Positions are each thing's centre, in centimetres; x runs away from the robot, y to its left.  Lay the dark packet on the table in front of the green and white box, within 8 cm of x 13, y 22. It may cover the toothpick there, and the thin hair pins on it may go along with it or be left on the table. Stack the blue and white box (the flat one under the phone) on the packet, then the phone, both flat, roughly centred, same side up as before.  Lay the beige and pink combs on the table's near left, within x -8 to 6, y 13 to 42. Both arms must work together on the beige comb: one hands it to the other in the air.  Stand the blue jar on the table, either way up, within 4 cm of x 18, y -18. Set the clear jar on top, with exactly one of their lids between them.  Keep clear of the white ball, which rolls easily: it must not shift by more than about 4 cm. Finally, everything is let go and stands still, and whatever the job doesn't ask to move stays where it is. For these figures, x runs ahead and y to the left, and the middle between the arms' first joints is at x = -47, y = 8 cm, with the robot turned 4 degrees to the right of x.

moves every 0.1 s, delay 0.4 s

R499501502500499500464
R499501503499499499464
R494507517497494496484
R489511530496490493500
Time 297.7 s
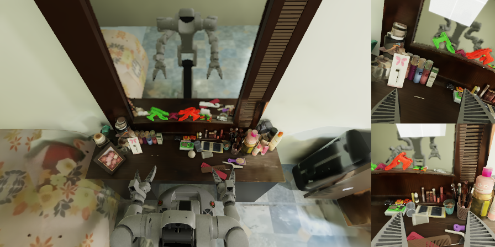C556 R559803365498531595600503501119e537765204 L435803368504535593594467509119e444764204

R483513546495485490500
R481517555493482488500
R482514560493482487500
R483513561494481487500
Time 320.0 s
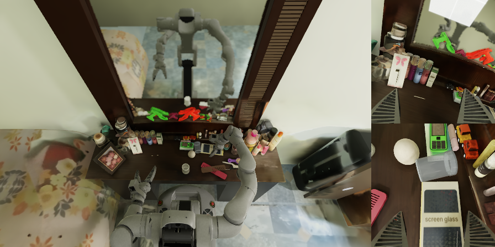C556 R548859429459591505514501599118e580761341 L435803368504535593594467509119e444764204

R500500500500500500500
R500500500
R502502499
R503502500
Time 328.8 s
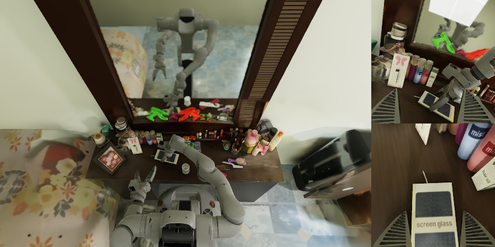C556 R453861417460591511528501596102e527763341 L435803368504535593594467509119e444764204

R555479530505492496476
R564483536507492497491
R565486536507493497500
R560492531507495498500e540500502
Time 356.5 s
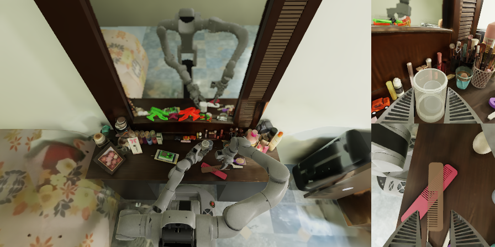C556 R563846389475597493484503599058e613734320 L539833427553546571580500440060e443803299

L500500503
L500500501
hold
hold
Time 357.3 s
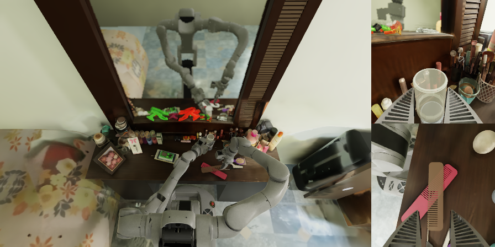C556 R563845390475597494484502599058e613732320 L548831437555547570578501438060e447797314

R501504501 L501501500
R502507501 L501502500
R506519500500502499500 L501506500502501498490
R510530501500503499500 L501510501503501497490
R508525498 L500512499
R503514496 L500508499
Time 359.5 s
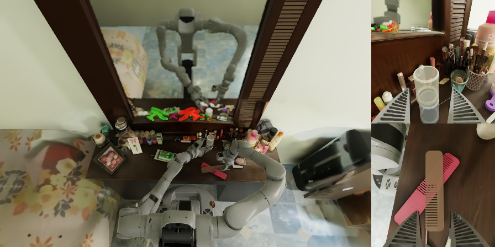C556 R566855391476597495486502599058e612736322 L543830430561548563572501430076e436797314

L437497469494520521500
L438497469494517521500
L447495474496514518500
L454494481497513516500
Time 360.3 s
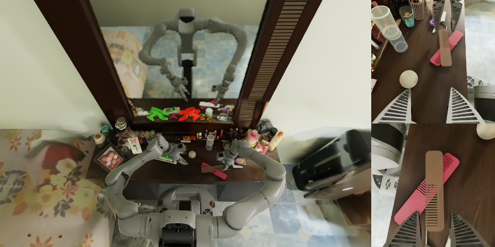C556 R566855391476597495486502599058e612736322 L497832394545589504510500401071e398755338

hold
hold
hold
R500502500
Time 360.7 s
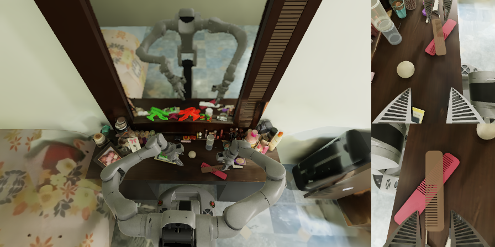C556 R566855391476597495486502599058e612736322 L492830393540592502505500400071e395746340

R500504500
R499510500
R499515500
R499511499
R498506499
R498502500
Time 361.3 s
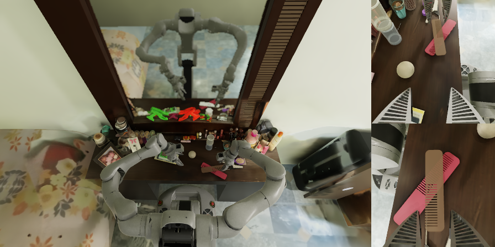C556 R566856391476597495487501599058e611736322 L492830392540592502505500400071e395746340

R499501501
R499500501
hold
R498499501500500500467
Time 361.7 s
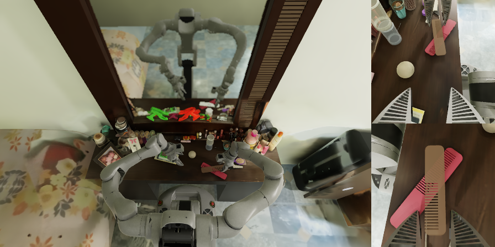C556 R566860391476597495486502599058e611738323 L492830392540592502505500400071e395746340

R498499501500500500467
R499500500500500500486
R500500500500500500488
R500499500500500499488
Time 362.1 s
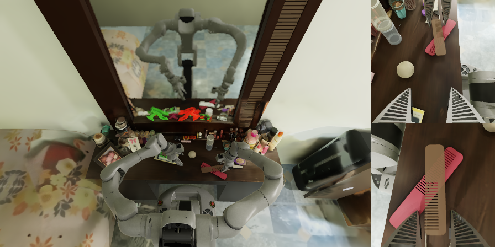C556 R566861391476597495486502599058e610738323 L492830392540592502505500400071e395746340

R499497500500500499488
R490487502500500501490
R481478504
R462474506499503503490
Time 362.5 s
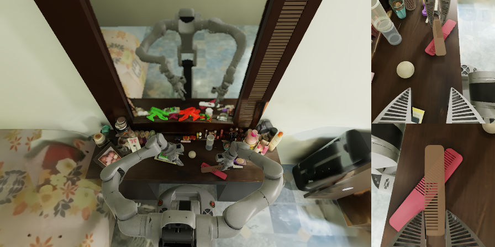C556 R565861391476597495486502599039e610738323 L492830392540592502505500400071e395746340

R446473507499504505490
R440477507500504505490e488504515
R439481507500505505490e486508515
R450492496498504504490
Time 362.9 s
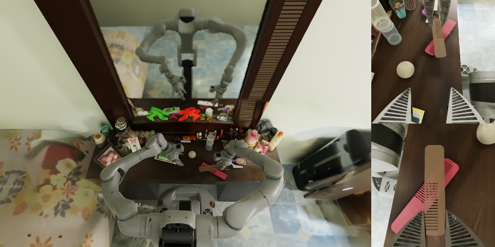C556 R559855392474596495488502599039e610737324 L492830392540592502505500400071e395746340

R461495495
R477496498
R490499498
R498500499
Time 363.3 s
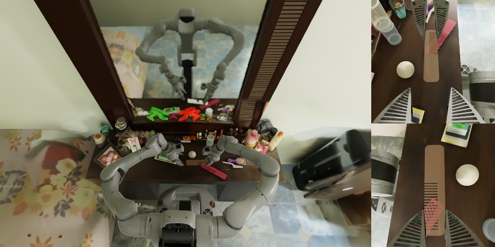C556 R535845396466594497495501600039e605737330 L492830392540592502505500400071e395746340

hold
hold
hold
L501501500
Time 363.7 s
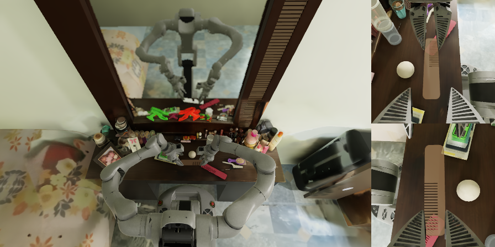C556 R526844395465594497495502600039e602737334 L492830392540592502505500400071e395746340

L501502500
L505510500
L508517499e506499505
L510522498500500501500e508501506
L510519504
L510518502
L508517500
L504510500
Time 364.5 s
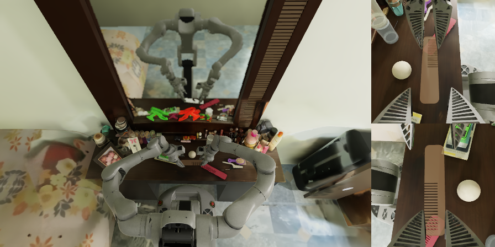C556 R526844395465594497495502600039e602737334 L494835392540592501505499400071e397747341

L502505500
L500502501
hold
L500501501501500500460
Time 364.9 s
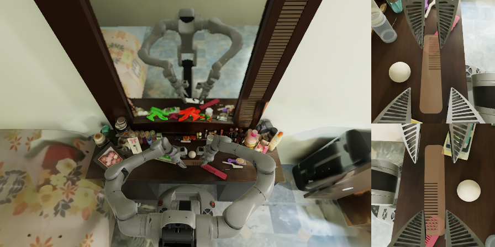C556 R526844395465594497495502600039e602737334 L497842392540592502505500400071e400749342

L500502501501500500460
L500500500500500500476e500495502
L500500500500500500486e500494502
L500499500500500500486
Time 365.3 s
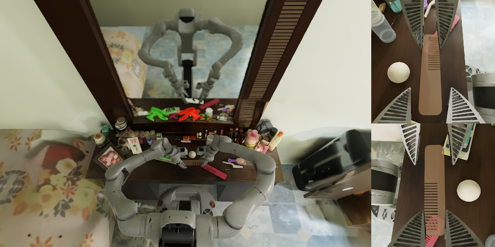C556 R526844395465594497495502600039e602737334 L498842392540592502505500400071e400750342

L500499500500500500486
hold
hold
R500500500500500500528
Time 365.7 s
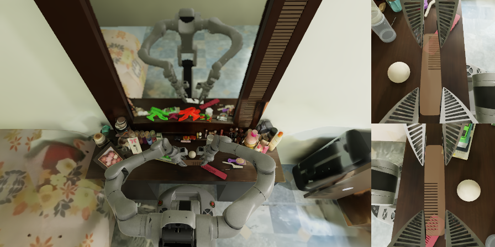C556 R526844395465594497495502600039e602737334 L498843392539592502505500400041e400749343

R500500500500500500528
R500500500500500500518
hold
hold
hold
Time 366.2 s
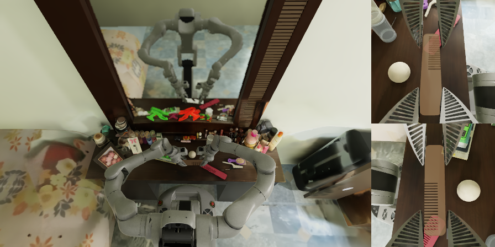C556 R526844395465594497495502600055e602737334 L498843393539592502505500400041e400749343

hold
R500499500
R501499500
R509494499500502500500 L498500500
R516490497499504500500 L496500500
R531498490498514497500 L482502500499501500490
R542509483497522495500 L468503499498502499490
R549521478497528493500 L451505501497502499490
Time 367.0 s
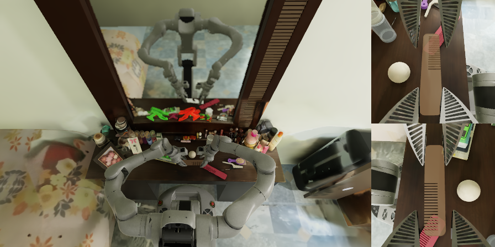C556 R527843395465594497495502600065e602737333 L498843392539592502505500400041e399748342

R551529477497531491500 L440507500497502499490
R543529478498526492500 L435509500497502499490
R536527480498520493500e508520482 L435509499497503499490
R521517486499511496500e504515489 L436510499499502498490
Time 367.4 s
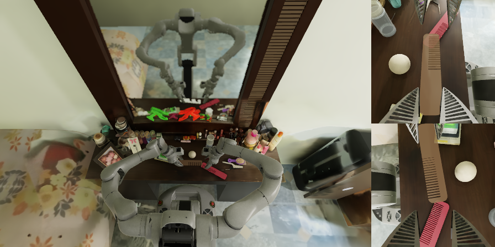C556 R538844391469595503518503598065e608737327 L489843392540592500503499400041e394746339

R512514485498505498500 L435512499501500497490
R504505493 L435514496501499497490
R503502497 L436516494502498497490
R502501498 L438516494502498496490
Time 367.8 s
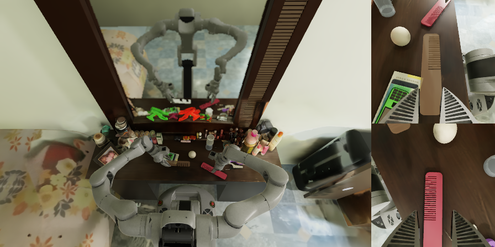C556 R553852385480597511550501587065e612742320 L464846393542591495499495400041e384742331

R502501498 L439517495502498497490
R502502498 L453517495501499498490
R502502498 L467516495501500498490
Re499494503 L484511496
